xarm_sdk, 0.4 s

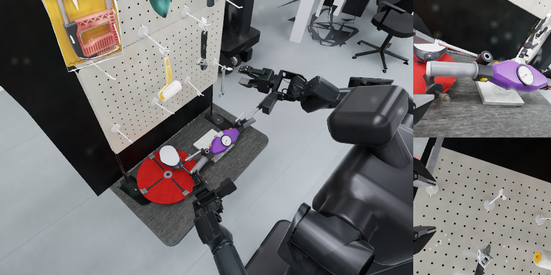R 530 -176 452, 96 26 -11, 3 27 96, 54. L 459 137 128, 75 -51 -42, -56 -16 -81, 68. Camera 82 490 1069, 42 -45 -79, -72 -69 0
right.set_servo_cartesian([530.5, -176.1, 452.1, 96.4, 14.3, 107.0])
right.set_gripper_position(430)
left.set_servo_cartesian([458.8, 136.7, 128.2, -117.1, -24.2, -112.6])
left.set_gripper_position(540)

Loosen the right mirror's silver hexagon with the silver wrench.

right.set_servo_cartesian([556.8, -192.3, 392.3, 98.4, 61.7, 98.4])
right.set_gripper_position(423)
left.set_servo_cartesian([459.6, 136.1, 126.2, -117.7, -22.8, -113.4])
left.set_gripper_position(535)
